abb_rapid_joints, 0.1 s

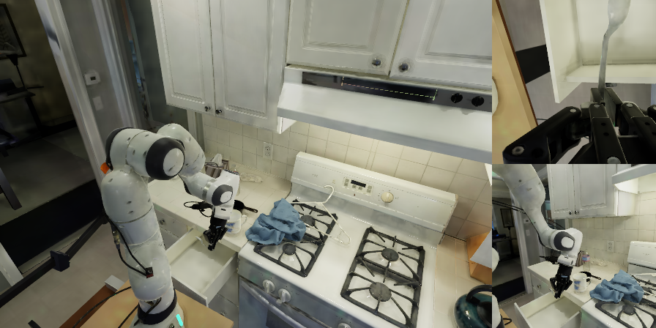R joints -37 -3 33 -152 6 126 97, 306 -6 76, -41 7 -91, 88 -22 -41, 6. Camera -342 -504 980, 76 39 -52, 46 -89 0
MoveAbsJ [-36.7,-2.7,33.5,-152.0,5.5,126.2,97.0], vmax, fine, tool0;
g_MoveTo 6.4;

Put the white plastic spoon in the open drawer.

MoveAbsJ [-35.1,7.6,33.8,-151.9,-1.1,132.1,99.5], vmax, fine, tool0;
g_MoveTo 0.2;
